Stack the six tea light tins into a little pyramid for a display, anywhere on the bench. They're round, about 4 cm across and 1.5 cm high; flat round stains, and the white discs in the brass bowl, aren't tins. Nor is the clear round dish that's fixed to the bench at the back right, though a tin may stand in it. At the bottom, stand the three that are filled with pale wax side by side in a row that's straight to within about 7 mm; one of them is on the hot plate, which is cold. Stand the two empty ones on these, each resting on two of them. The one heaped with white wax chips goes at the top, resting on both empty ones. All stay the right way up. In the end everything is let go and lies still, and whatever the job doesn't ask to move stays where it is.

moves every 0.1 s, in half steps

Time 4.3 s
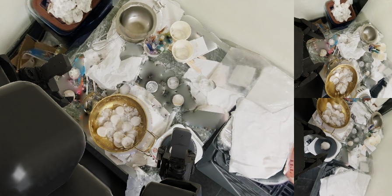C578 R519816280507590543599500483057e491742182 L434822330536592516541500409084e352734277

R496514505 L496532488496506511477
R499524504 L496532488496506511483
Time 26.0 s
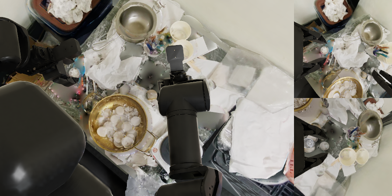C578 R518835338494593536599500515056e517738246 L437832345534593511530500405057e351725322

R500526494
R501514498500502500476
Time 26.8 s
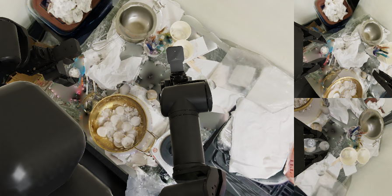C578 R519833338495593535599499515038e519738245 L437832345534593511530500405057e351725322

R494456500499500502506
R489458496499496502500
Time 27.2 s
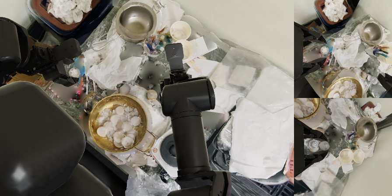C578 R517825336493593535598500519038e523737242 L437832345534593511530500405057e351725322

R477480481500474500500
R474490478498470499500
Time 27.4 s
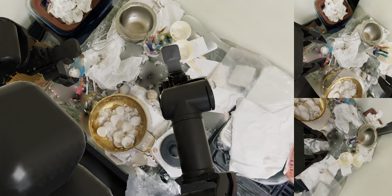C578 R515824334489593534596501529038e526735241 L437832345534593511530500405057e351725322

R473496480500466500500
R474504478500466500500
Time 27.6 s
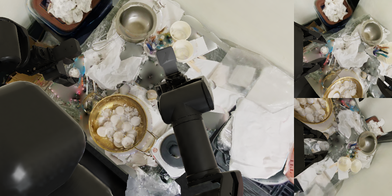C578 R512823333485593533591501540038e529734240 L437832345534593511530500405057e351725322

R479508477499466497500
R478510479498466499500
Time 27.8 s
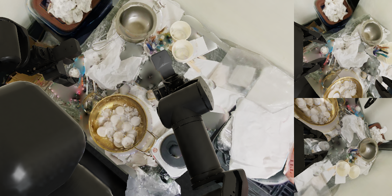C578 R510824331481593531586500552038e532732240 L437832345534593511530500405057e351725322

R482510480500466500500
R488512481500466500500
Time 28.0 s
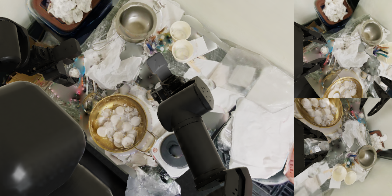C578 R508824330477593529578500562038e534730240 L437832345534593511530500405057e351725322

R491512479498468499500
R497508486498482499500
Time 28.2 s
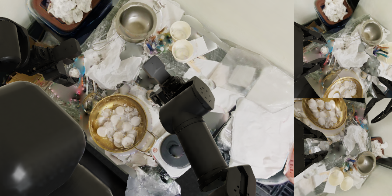C578 R506825329475593526571500570038e535728241 L437832345534593511530500405057e351725322

R499510487498482499500
R497512486498472499500
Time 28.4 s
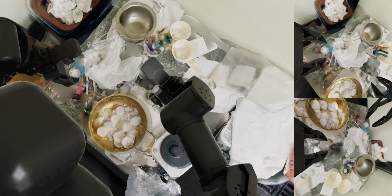C578 R506826328472593524565500576038e536727241 L437832345534593511530500405057e351725322

R499514487498472499500
R500512489498476499500
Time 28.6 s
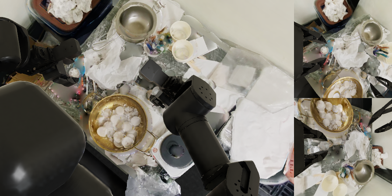C578 R505827327470593520557500582038e537726243 L437832345534593511530500405057e351725322

R501512492500482500500
R502510494500486500500
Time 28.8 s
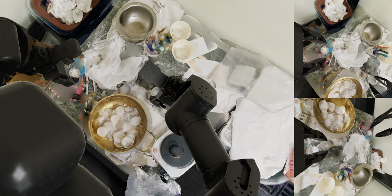C578 R505827327469593519551500586038e537726244 L437832345534593511530500405057e351725322

R503508492498494499500
R501504496500498500500
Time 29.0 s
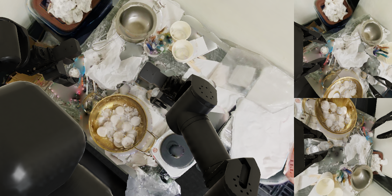C578 R505828326469593518549499587038e537725244 L437832345534593511530500405057e351725322

R501504496
R503504497
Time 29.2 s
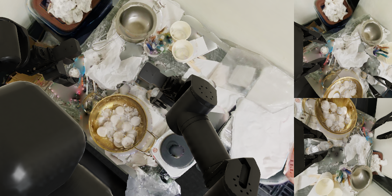C578 R505828327469593518549499587038e537725244 L437832345534593511530500405057e351725322

R504504495
R501502496
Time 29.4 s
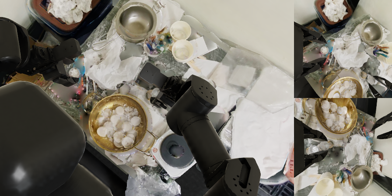C578 R505828326469593518549499587038e537725244 L437832345534593511530500405057e351725322

hold
hold
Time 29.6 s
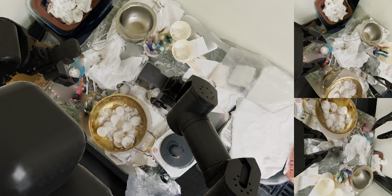C578 R505828326469593518549500587038e537725244 L437832345534593511530500405057e351725322

hold
hold
R500512500 L500514500
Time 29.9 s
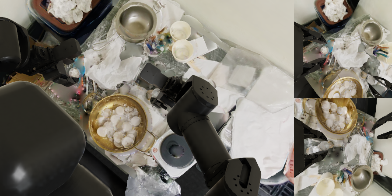C578 R505829326469593518549499587038e537725244 L437832345535593511530500405057e351725322

R503522499 L499530502
R501526496 L498532499499500502496
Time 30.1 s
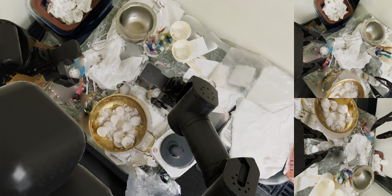C578 R506831326469593518549499587038e536726245 L436836345534593511530500405056e352727321

R500524496 L500524500
R499516497 L502512501500502500477
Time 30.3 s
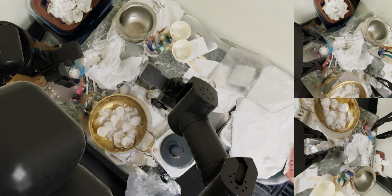C578 R506833326469593518549499587038e535726245 L436838345534593511530500405052e353728321

R499510497 L502504501500502500479
R498506499498500499519 L501500503500500500485
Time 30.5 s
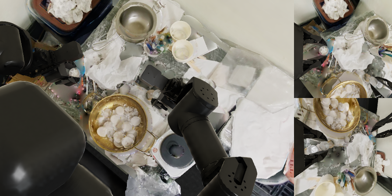C578 R506833326469593518549500587039e535727245 L436838345534593510530500405039e353728321

R496502499497500501519 L501498503500500500494
R500472496500500500515 L500468500500500500495
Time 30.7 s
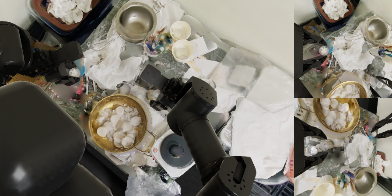C578 R506833326469594517549500587053e535726245 L436837345534594510530500405038e353727321

R504442495500500500506 L500438500500500500495
R514428486 L520414499503500499495
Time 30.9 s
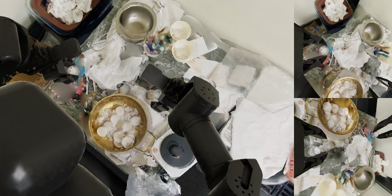C578 R507826324469594517549501587056e539724242 L437830345534594511531500405038e351725322

R524430475 L537404492503502499505
R532454465 L559436485
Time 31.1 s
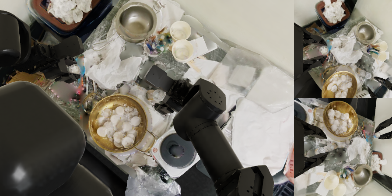C578 R510820321469594517549500587056e543721238 L441821344534594511530500405038e351725323

R529472468 L571472488e545548487
R528482465 L573488480e555556484
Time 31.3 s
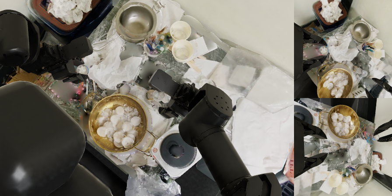C578 R513818317469594517549500587056e546719234 L448820342534593511530500405038e356729322

R527482467 L573492482
R526482469e513492458 L572498484500502500500
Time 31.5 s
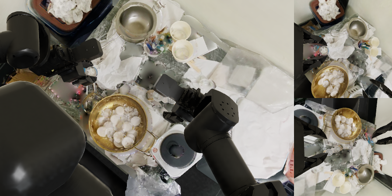C578 R517816314469594517549500587056e548717230 L455819340534593511530500404038e362734320

R525484473e510494461 L566502484
R522488470 L565502486
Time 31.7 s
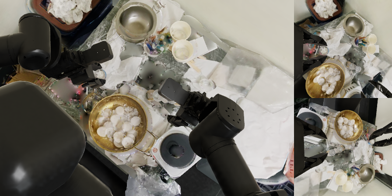C578 R519815311469593517549500587056e550717226 L462820338534593511529500404038e368738320

R522488468 L568504484500502500500
R520490473 L557502485
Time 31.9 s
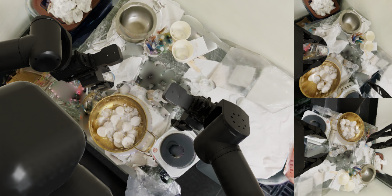C578 R522814308469594517549500587056e551715223 L468820336534593510529500404038e374741319

R520490475 L555500488501502498500
R521488472 L563502485
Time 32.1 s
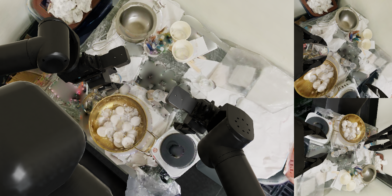C578 R524813305469593517549500587056e552714220 L474820335535593510528500404038e379743318

R518492479 L550502486500504500500
R516490480 L550502486e548504513
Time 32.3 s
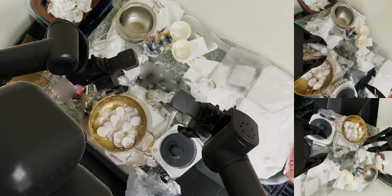C578 R526812303469593517549500587056e553712218 L479821333535593510527500404038e385745318

R517488476 L560504488e560506511
R514492484 L545500489
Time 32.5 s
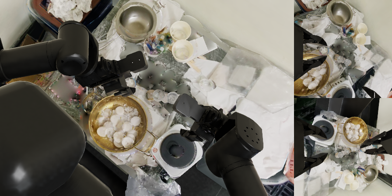C578 R528811300469594517549500587056e553711215 L485821332535593509527500404038e390745319

R511492487 L540500489
R513490483 L552504487500502500500
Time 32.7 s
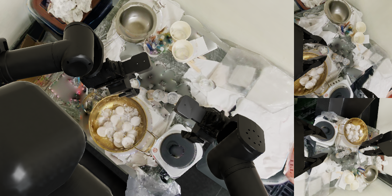C578 R529811298469593517549500587056e554710214 L489821331535593509527500404038e393746319

R518490481 L562500482
R512490485 L555500488502504501500
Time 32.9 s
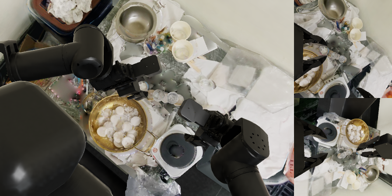C578 R531810296469593517549500587056e554709212 L495821329535593509526499403038e399746319

R510492489 L549502488e549492516
R510494491 L547502489e546488519
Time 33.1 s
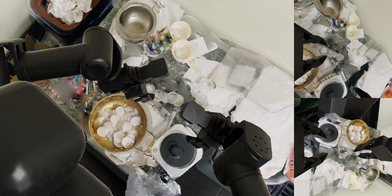C578 R532809295469593517549500587056e555708211 L500822327535593509525500403038e404745320

R506496496 L543502494502504501500
R503496499 L540500491
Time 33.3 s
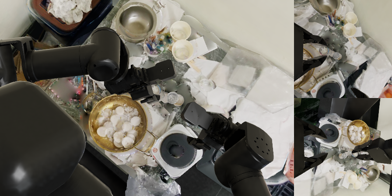C578 R533809295469593517549500587056e555708210 L504822327535593509524500403038e408745320

L523500496
L519500494
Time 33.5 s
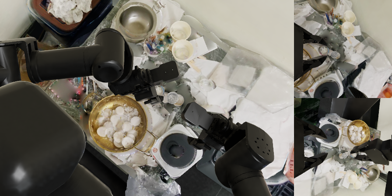C578 R533809294469593517549500587056e555708210 L506822326535593509524500403038e411744320

L521502495500502500500e520488516
L521500495e518486521
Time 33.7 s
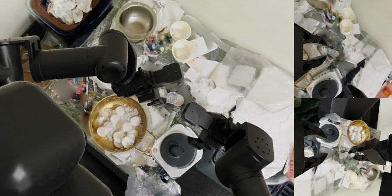C578 R533809295469593517549500587056e555708210 L509822325535593508523499403038e412743321

L513504505
L511506500
